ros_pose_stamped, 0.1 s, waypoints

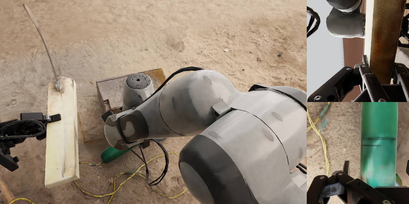R 477 -53 54, -2 9 -100, 94 35 2, 88. L 490 171 254, 6 -100 2, 0 -2 -100, 31. Camera 59 -30 963, 52 -12 -85, -22 -98 0
right_pose: {position: {x: 0.4767, y: -0.0526, z: 0.0539}, orientation: {x: -0.569, y: -0.821, z: -0.033, w: 0.033}}
right_gripper: {position: 0.0876}
left_pose: {position: {x: 0.4905, y: 0.1710, z: 0.2539}, orientation: {x: -0.024, y: 0.698, z: -0.715, w: 0.022}}
left_gripper: {position: 0.0311}

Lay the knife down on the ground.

right_pose: {position: {x: 0.4784, y: -0.0465, z: 0.1355}, orientation: {x: -0.547, y: -0.834, z: -0.072, w: 0.031}}
left_pose: {position: {x: 0.4905, y: 0.1713, z: 0.2534}, orientation: {x: -0.024, y: 0.701, z: -0.713, w: 0.020}}
left_gripper: {position: 0.0000}
